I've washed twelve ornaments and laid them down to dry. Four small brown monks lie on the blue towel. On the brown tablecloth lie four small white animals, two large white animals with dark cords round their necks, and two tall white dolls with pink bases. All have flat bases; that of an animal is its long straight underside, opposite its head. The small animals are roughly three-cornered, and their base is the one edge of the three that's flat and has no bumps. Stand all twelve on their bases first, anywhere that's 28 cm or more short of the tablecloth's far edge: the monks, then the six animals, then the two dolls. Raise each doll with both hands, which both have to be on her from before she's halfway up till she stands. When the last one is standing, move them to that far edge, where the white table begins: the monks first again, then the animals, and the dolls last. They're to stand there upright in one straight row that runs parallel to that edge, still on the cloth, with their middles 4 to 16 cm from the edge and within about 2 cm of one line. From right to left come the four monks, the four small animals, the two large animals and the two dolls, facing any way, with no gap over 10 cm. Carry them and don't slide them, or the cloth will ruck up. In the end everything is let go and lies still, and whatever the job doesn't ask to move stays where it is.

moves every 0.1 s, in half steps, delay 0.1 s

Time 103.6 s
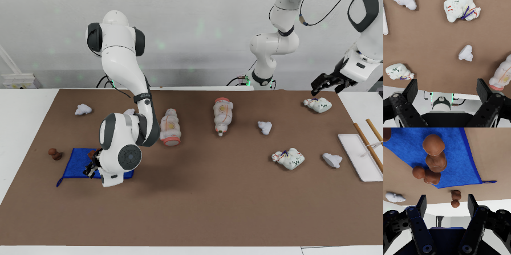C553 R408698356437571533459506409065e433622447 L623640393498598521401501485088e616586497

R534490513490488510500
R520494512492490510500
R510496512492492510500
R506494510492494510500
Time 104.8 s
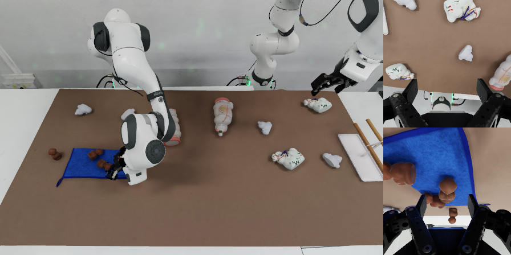C553 R422708356437574525470506405065e437622450 L623640393498598521401501485088e616586497

R486470506492500514500
R484470506492500514500
R482470506492500514500
R482470506492500514500
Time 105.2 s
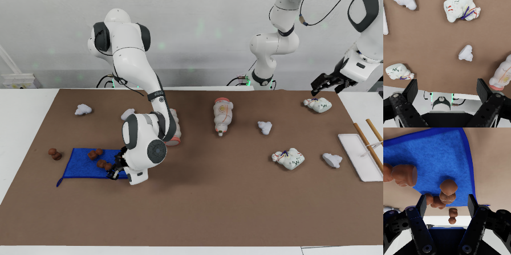C553 R423708356436573524470505405065e437621450 L623640393498598521401501485088e616586497

R486474508492500510500
R490478508494500506500
R492484506
R494490504
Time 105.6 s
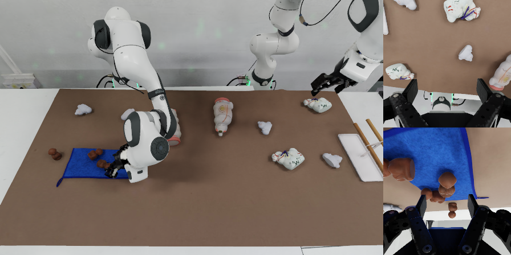C553 R421705357433571522470500405065e438620452 L623640393498598521401501485088e616586497

R496498500
R498504498
R500504496
R500504496
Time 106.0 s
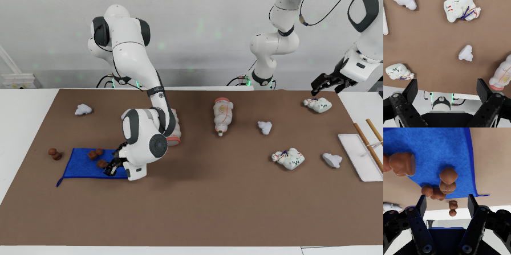C553 R421704358433571521470500405065e437618453 L623640393498598521401501485088e616586497

R502502496
R502502496
R502502496
R502502496
R500502496
R500502496
R500502496
R500502496
R500502496
R500502496
R500502496
R500500496
R500500496
R500500496
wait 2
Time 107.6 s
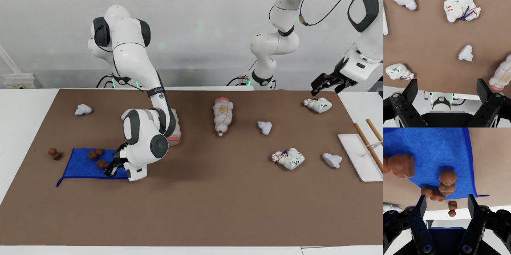C553 R421704357433571521470500405065e438618453 L623640393498598521401501485088e616586497

hold
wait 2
R478516508502502500500
R456534515502506500500
R444548519502506500500
